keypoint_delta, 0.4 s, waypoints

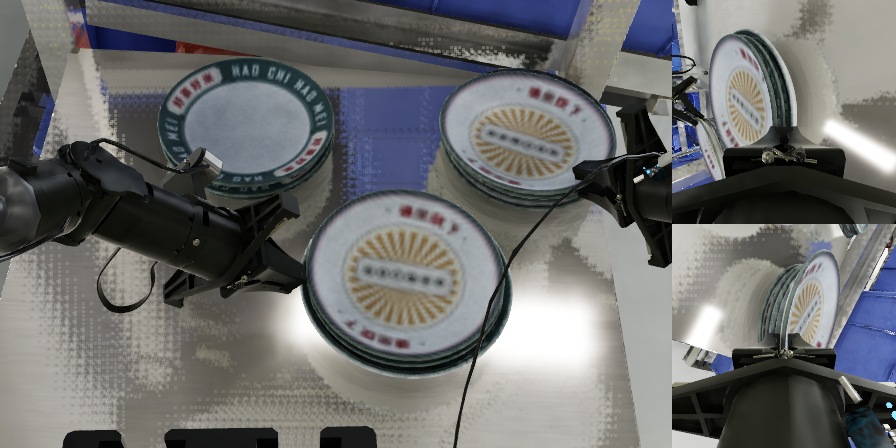R 288 696 551, -51 62 60, -34 -79 51, 7. L -18 695 428, 73 68 9, -67 73 -14, 0. Camera 762, 3 82 57, 100 -4 0

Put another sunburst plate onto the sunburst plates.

R501502500502494508506506499 L498496502506495506505494506
